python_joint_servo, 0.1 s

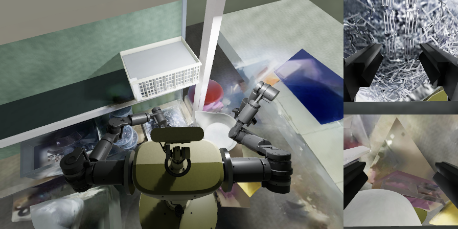R joints -55 95 119 -111 -35 138 -5, 394 -429 280, -6 -2 -100, -69 -73 6, 78. L joints 24 99 19 -48 -75 57 -40, 482 95 45, 14 -7 -99, -44 -90 0, 50. Camera -185 8 1387, 50 1 -86, -1 -100 -2
right.servo_j([-0.955, 1.656, 2.078, -1.933, -0.606, 2.416, -0.084])
right.gripper.move(0.078)
left.servo_j([0.411, 1.724, 0.332, -0.842, -1.306, 0.989, -0.690])
left.gripper.move(0.050)

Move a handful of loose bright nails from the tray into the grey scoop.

left.gripper.move(0.045)
